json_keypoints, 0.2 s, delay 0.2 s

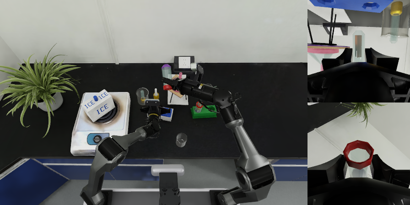R 370 -28 447, 54 82 -20, -44 48 76, 38. L 484 16 138, 94 -11 -33, 10 99 -5, 22. Camera -117 17 998, 57 1 -82, 0 -100 -2
{"right": {"points": [305.5, -126.6, 470.8, 383.1, -42.2, 425.2, 357.5, -14.7, 469.1]}, "left": {"points": [371.8, 29.4, 177.9, 486.4, 36.5, 137.2, 482.1, -5.0, 139.3]}}

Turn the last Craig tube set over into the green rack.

{"right": {"points": [305.5, -126.6, 470.8, 374.7, -33.2, 439.5, 365.9, -23.7, 454.7]}, "left": {"points": [327.3, 48.8, 241.5, 417.6, -4.1, 181.8, 409.7, -21.2, 188.5]}}
